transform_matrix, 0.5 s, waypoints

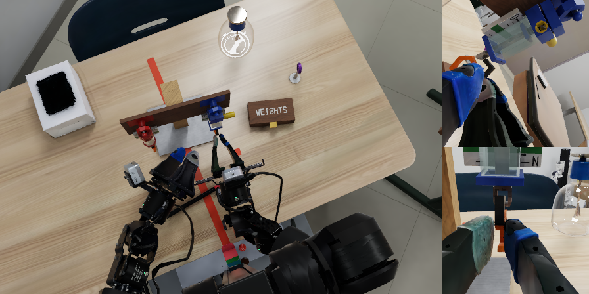R 310 -75 146, 98 -11 18, -11 -99 -1, 5. L 288 3 217, 62 -78 8, -44 -26 86, 69. Camera 76 21 1105, 21 -9 -97, -39 -92 0
right matrix: -0.181 -0.110 0.977 0.310 0.015 -0.994 -0.109 -0.075 0.983 -0.005 0.181 0.146; gripper: 0.005
left matrix: 0.654 -0.435 0.618 0.288 0.565 -0.261 -0.782 0.003 0.502 0.861 0.075 0.217; gripper: 0.069

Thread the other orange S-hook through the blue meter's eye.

right matrix: -0.176 -0.114 0.978 0.316 0.004 -0.993 -0.115 -0.077 0.984 -0.016 0.175 0.145; gripper: 0.000
left matrix: 0.658 -0.439 0.612 0.288 0.560 -0.258 -0.787 0.003 0.503 0.861 0.076 0.217; gripper: 0.070
